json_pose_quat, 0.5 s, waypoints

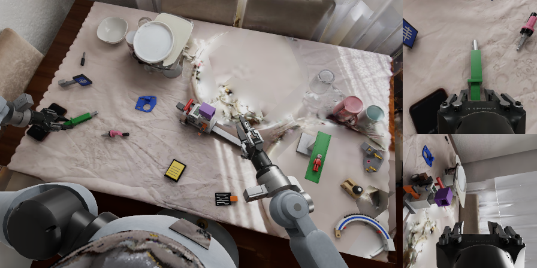R 435 29 252, 64 74 -19, 23 5 97, 49. L 212 661 14, 36 -26 -90, -57 -82 1, 33. Camera 100 -12 1011, 31 16 -94, 46 -89 0
{"right": {"position": [0.435, 0.029, 0.252], "rotation": [0.178, 0.321, 0.701, 0.612], "gripper": 0.049}, "left": {"position": [0.212, 0.661, 0.014], "rotation": [0.073, 0.930, -0.289, 0.217], "gripper": 0.033}}

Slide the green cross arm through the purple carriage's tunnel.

{"right": {"position": [0.436, 0.029, 0.252], "rotation": [0.179, 0.321, 0.701, 0.611]}, "left": {"position": [0.214, 0.662, 0.015], "rotation": [0.072, 0.929, -0.289, 0.219], "gripper": 0.000}}
